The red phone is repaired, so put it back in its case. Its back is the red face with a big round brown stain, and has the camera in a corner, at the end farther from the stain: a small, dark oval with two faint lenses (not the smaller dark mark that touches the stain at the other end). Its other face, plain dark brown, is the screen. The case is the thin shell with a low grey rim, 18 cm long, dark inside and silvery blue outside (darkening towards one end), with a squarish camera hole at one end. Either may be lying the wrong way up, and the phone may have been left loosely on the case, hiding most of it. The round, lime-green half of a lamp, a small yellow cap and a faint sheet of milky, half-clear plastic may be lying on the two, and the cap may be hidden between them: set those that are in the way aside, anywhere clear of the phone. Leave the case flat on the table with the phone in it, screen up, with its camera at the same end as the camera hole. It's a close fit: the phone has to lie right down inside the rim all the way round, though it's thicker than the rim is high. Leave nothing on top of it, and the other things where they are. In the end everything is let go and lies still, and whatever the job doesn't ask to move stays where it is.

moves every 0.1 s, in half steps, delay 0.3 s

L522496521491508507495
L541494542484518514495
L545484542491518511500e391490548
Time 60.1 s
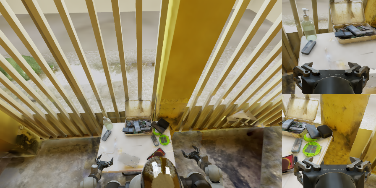C550 R590796350471559575594501535102e599754204 L423797334513560578598501483102e434746188

L538492531491512507500e359428548
L543504526487512508500
L549504526487514508500
L549504526489514509500
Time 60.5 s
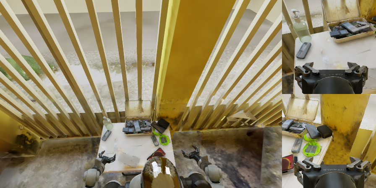C550 R590796350471559575594501535102e599754204 L430796342516568571596506474097e413742200

L547506526489512509500
L550508523489512507500e418440623
L550506523489512505500
L547506524489510505500
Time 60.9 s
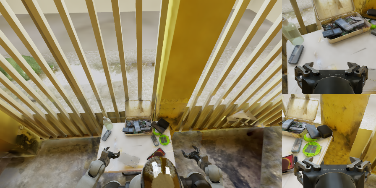C550 R590796350471559575594501535102e599754204 L440797348517575563593508465097e387726220

L545508524491508507500e457416650
L548510520491510507500e471392662
L549514514489510507500
L546512520491508507500
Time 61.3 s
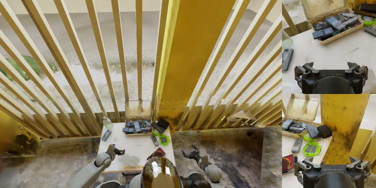C550 R590796350471559575594501535102e599754204 L450797353519580557590508458097e376713247

L546512516491510507500e530410645
L549512514491510505500e542422630
L543512514491508507500
L547514514491508505500
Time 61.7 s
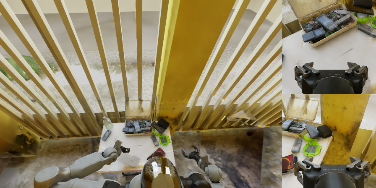C550 R590796350471559575594501535102e599754204 L462800356520585549587507451097e376695278

L559514514491508505500
L563518508491508505500
L569516509491512505500
L539512507494506503500
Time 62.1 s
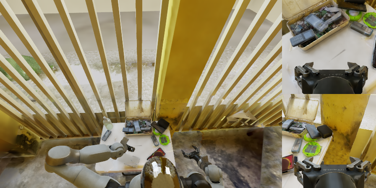C550 R590796350471559575594501535102e599754204 L472803357519589541584507446097e385685301

L539510507496506503500
L555518497491508505500
L571518497489510505500
L542512501494506503500e551492545
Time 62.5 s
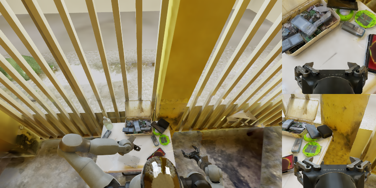C550 R590796350471559575594501535102e599754204 L483806358519592534580506441097e397683316

L540512501496506503500e551492541
L553518493491508505500
L568520489491510505500
L541512497496506503500
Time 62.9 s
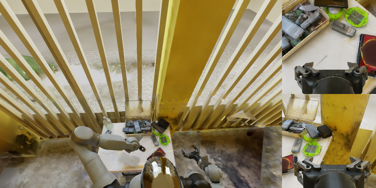C550 R590796350471559575594501535102e599754204 L494810357518595527577504436097e409683328

L539512491494506503500
L553518483491508505500
L567520480491510505500e582504539
L539512491496506501500e554496521
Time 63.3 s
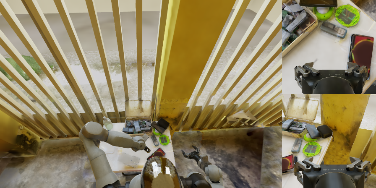C550 R590796350471559575594501535102e599754204 L504813354516596521573503432097e421683336

L537512491496506501500
L547520480491508505500
L558522473491510505500
L540514487496506503500
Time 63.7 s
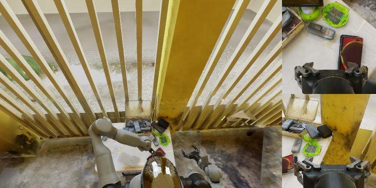C550 R590796350471559575594501535102e599754204 L515816350515598515569501427097e433685341

L528514487496504501500
L526516487496504501500e517530510
L524518485496504501500e517534510
L522514489496504501500
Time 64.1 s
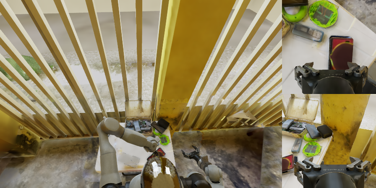C550 R590796350471559575594501535102e599754204 L524820346513599510565499424097e442688345

L517510492
L515508494
L511508493498502500500
L511506495
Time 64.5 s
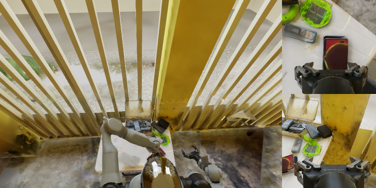C550 R590796350471559575594501535102e599754204 L528823343512599506562498422097e446692346

L510506497
L511506495498502502500
L509506495
L506502499
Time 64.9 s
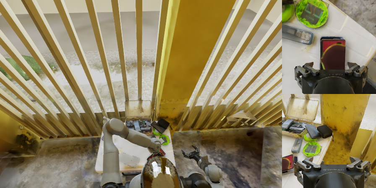C550 R590796350471559575594501535102e599754204 L529824342512599505562497421097e448693347

hold
hold
hold
L502510500
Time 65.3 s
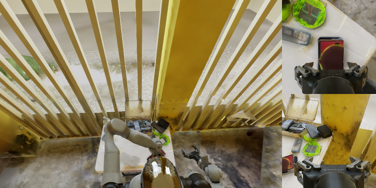C550 R590796350471559575594501535102e599754204 L531825341511599504561497421097e450695347

L502520500
L500522498500498500500
L498518498
L498516500
L498514502500498500500
L498514502
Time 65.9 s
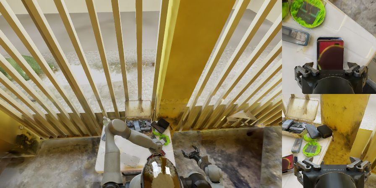C550 R590796350471559575594501535102e599754204 L531829341511599504562496421097e451697347

L498514500
L498512500
L498506500
hold
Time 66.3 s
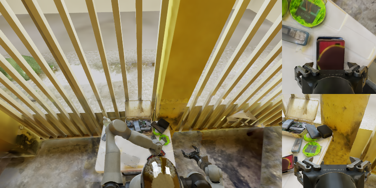C550 R590796350471559575594501535102e599754204 L531831341511599504562496422097e451699348

hold
hold
L500502500500498500460
L500502500500498500460
L498500500500500500460
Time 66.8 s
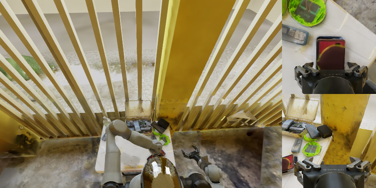C550 R590796350471559575594501535102e599754204 L531832341511599504562496422097e451700348

L498500500500500500460
L500500500500500500460
L500500500500500500460
hold
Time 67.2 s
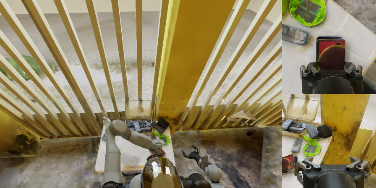C550 R590796350471559575594501535102e600754204 L531832341512599505563496422080e451700348

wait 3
R486494500499486496494 L500480500
R470488500497472492494 L500460500
R467486502497472494500 L499438504501500492490
R466486502494476501500e581472531 L499428504502502486490
R466486502494476503500e584468537 L496426503502502484490
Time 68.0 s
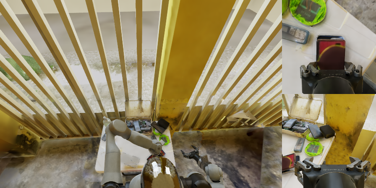C550 R587794350465560572590499544098e605752206 L530829341511599504563496423080e449697347

R464488499491474505500 L496424501501504476490
R454484500491472511500 L492426503502504468490
R469484506495482507500e561474542 L492450501501502478490
R463486503495482509500e566466549 L494452497501504476490
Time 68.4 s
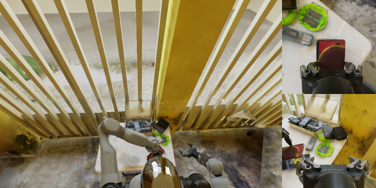C550 R578791349451563561580505560097e620747213 L529814342524597505561489422080e436690343

R448486497490474515500 L493440505502506466490e416472449
R442482499490470519500 L483438510503502464490e407472438
R443478505491472519500e566468583 L481444508502502466490
R443478505491474521500e566458585 L483448504503502464490
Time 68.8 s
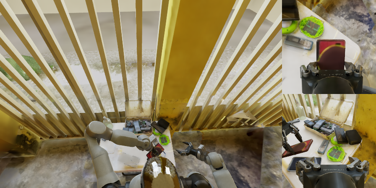C550 R568787349436560548568515571097e633743225 L527803344544590505555477420080e417687334

R443484501491474521500 L485448508503502464490
R441482501493474523500 L485450508503502464490
R441480503493476525500e541466592 L484452512503502464490
R441480505492478527500e538462598 L482454512503502464490
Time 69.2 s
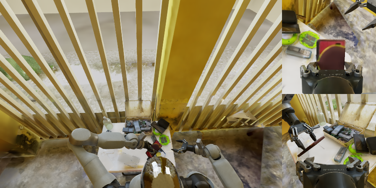C550 R556781349419550531549530582097e645737241 L524791345566575506546466418080e399687320

R441486503493478525500 L480456516505500464490
R437484500493478525500 L480458516505500464490
R435480502494480528500 L480458514505502464490
R433476505496484530500 L480460516505500464490
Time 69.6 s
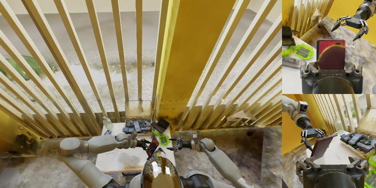C550 R542776349406533514527542587097e650736258 L520781347584554506534457416080e388693308

R431476505496484530500 L480462518504500466490
R455484504497490520500 L486478512503500480490
R461490505498494514500 L490482513502498484490
R457490503498494514500 L495476509502500482490
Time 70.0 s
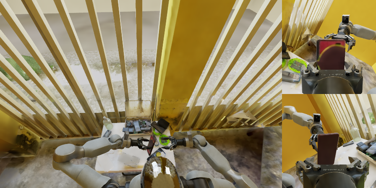C550 R531772348401516501509548587097e647745269 L517773348594533506522453415080e383698302

R456490498496494514500 L491482509502500484490
R466492500497494510500 L493482509504500486490
R472494500499496508500 L495484507504500488490e505496509
R482496502499498506500 L497488508503500492490e507490511
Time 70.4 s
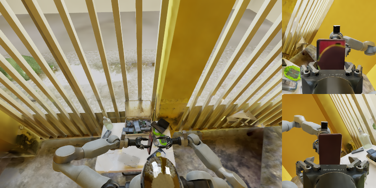C550 R522769349400505496499550587097e640756274 L515769349598521506515451414080e382701301

R492498499e501496510 L495490505501500492490
Re507490509 L495484505502500488490
L495486505502500488490
L495486507503500490490
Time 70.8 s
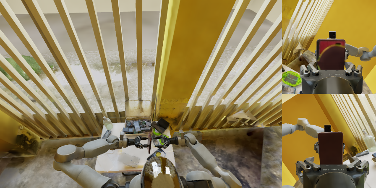C550 R517768349400499493494551586097e637761276 L514767350599513506512451413080e383702302

L495486507503500490490e508494515
L497484506502500488490e512492520
L498490504501500492490
L498496504
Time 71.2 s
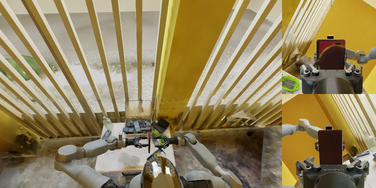C550 R517768348400499493494551586097e638760277 L512764351600504506507451413080e383703303

hold
hold
L500496500
hold
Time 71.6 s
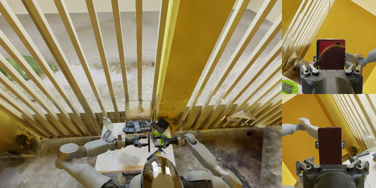C550 R517768348400499493494551586097e637760277 L512763351600501506506451413080e384702304

R484500496
R472500494502500500500
R469498492
R475498493502498500500
R479498493
R482498496
R486498496502498502500
